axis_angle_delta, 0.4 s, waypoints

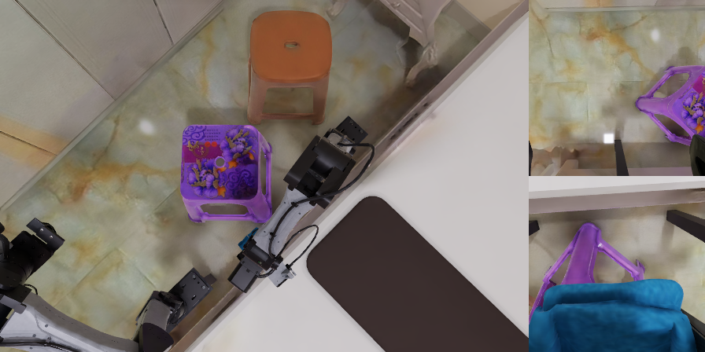R -58 42 666, 0 3 -100, 5 100 3, 70. L 272 353 995, 48 -1 -88, 1 -100 2, 98. Camera -46 16 1747, 12 -12 -99, -70 -71 0

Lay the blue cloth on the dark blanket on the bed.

right position: -15.0 -5.8 -3.4; rotation: -0.09 -0.03 1.00 24.1; gripper: 6.5
left position: 0.0 0.0 0.0
